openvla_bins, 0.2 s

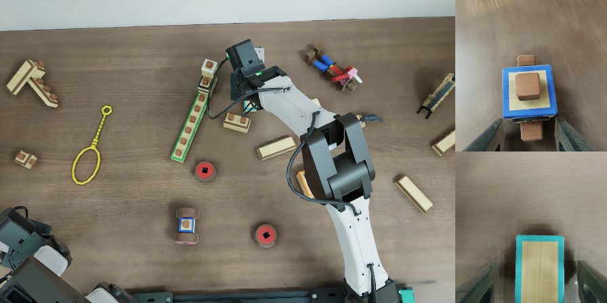R 58 -170 1000, -1 -17 99, 100 -1 1, 54. L -479 204 859, -70 8 71, 25 -90 35, 35. Camera 896, 0 -35 -94

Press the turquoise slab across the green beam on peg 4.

128 128 128 128 128 128 146 128 128 128 128 128 128 94
